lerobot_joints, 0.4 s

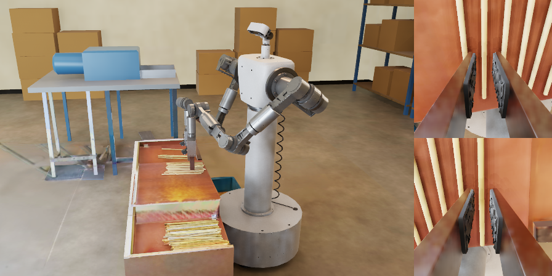R joints 117 -93 -96 -105 9 130 32, 336 -221 52, 3 12 -99, -33 -93 -13, 13. L joints -125 -116 165 -74 -28 107 -65, 379 -43 77, 0 3 -100, -33 -94 -3, 14. Camera 953 1733 922, -33 -88 -34, -94 35 0
{"right_j1.pos": 117.1, "right_j2.pos": -92.8, "right_j3.pos": -95.5, "right_j4.pos": -105.1, "right_j5.pos": 9.2, "right_j6.pos": 129.6, "right_j7.pos": 31.7, "right_grip.pos": 14, "left_j1.pos": -124.9, "left_j2.pos": -115.8, "left_j3.pos": 165.4, "left_j4.pos": -73.6, "left_j5.pos": -28.4, "left_j6.pos": 107.1, "left_j7.pos": -64.5, "left_grip.pos": 15}

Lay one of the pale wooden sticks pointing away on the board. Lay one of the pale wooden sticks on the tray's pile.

{"right_j1.pos": 116.7, "right_j2.pos": -92.7, "right_j3.pos": -95.6, "right_j4.pos": -104.7, "right_j5.pos": 9.2, "right_j6.pos": 128.9, "right_j7.pos": 31.7, "right_grip.pos": 13, "left_j1.pos": -124.7, "left_j2.pos": -115.8, "left_j3.pos": 165.5, "left_j4.pos": -73.3, "left_j5.pos": -28.2, "left_j6.pos": 106.7, "left_j7.pos": -64.5, "left_grip.pos": 14}
